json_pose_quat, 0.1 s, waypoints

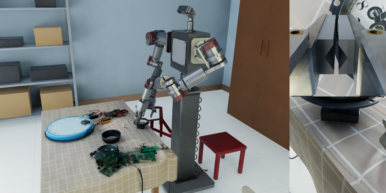R 237 -119 49, 53 75 -39, 81 -58 0, 74. L 341 -11 65, 18 -28 -94, -87 -49 -2, 2. Camera 895 1676 916, -32 -88 -34, -94 34 0
{"right": {"position": [0.237, -0.119, 0.049], "rotation": [0.252, -0.741, -0.383, -0.491], "gripper": 0.074}, "left": {"position": [0.341, -0.011, 0.065], "rotation": [0.077, 0.851, -0.498, 0.149], "gripper": 0.002}}

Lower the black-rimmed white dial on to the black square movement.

{"right": {"position": [0.234, -0.125, 0.051], "rotation": [0.246, -0.745, -0.376, -0.494], "gripper": 0.076}, "left": {"position": [0.341, -0.011, 0.062], "rotation": [0.076, 0.851, -0.498, 0.150], "gripper": 0.000}}
